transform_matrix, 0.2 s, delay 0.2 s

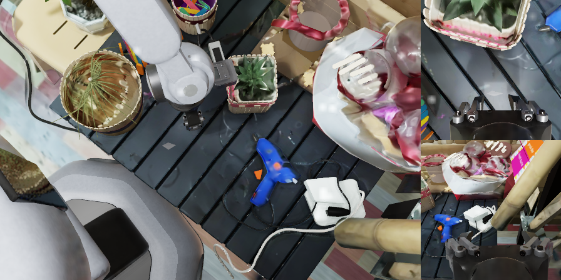R 287 -332 198, 76 20 -62, 26 -96 0, 90. L 337 90 24, 0 0 -100, -36 -93 0, 45. Camera 204 -145 1115, 12 15 -98, 78 -62 0
right matrix: 0.593 0.263 0.761 0.287 0.165 -0.965 0.204 -0.332 0.788 0.005 -0.615 0.198; gripper: 0.090
left matrix: 0.931 -0.365 0.001 0.337 -0.365 -0.931 0.000 0.090 0.001 0.000 -1.000 0.024; gripper: 0.045

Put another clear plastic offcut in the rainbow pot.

left matrix: 0.933 -0.360 0.001 0.339 -0.360 -0.933 -0.001 0.089 0.001 0.001 -1.000 0.021
